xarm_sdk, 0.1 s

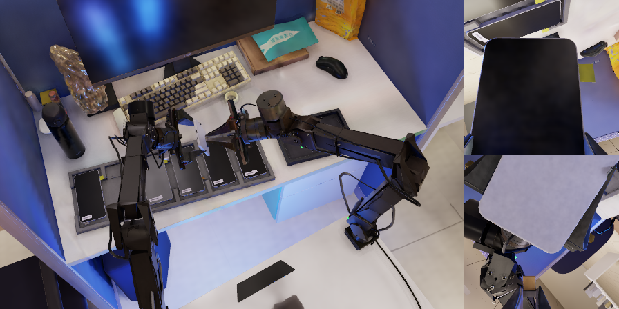R 341 -16 274, 46 83 -30, -65 9 -76, 11. L 408 -14 182, -6 -84 -54, 90 -28 34, 76. Camera -226 225 1209, 45 -24 -86, -48 -88 -1
right.set_servo_cartesian([340.9, -15.5, 273.7, -111.4, 35.4, -41.9])
right.set_gripper_position(106)
left.set_servo_cartesian([408.0, -14.2, 181.8, 148.0, 50.8, 46.7])
left.set_gripper_position(735)

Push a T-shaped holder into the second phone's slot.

right.set_servo_cartesian([345.2, -8.8, 273.2, -109.9, 35.5, -40.7])
right.set_gripper_position(0)
left.set_servo_cartesian([405.8, -19.6, 182.8, 148.2, 50.8, 47.0])
left.set_gripper_position(599)
